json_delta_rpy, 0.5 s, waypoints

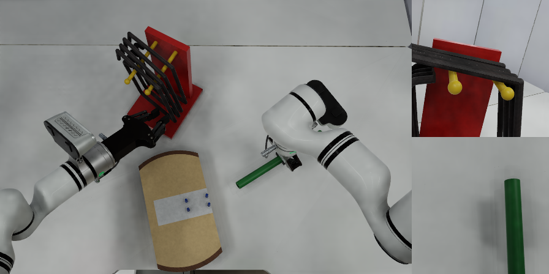R 406 -186 48, 9 -14 -99, -85 -53 0, 18. L 464 90 144, 68 -68 -29, -64 -74 22, 22. Camera 156 -1 864, 34 -1 -94, 0 -100 1

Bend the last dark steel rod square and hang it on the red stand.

{"right": {"position": {"x": 0.3, "y": 0.0, "z": -5.4}, "grip": 0.00}, "left": {"position": {"x": -24.4, "y": 24.0, "z": 10.7}, "rotation": {"roll": 0.1, "pitch": 0.2, "yaw": -0.1}, "grip": 0.36}}
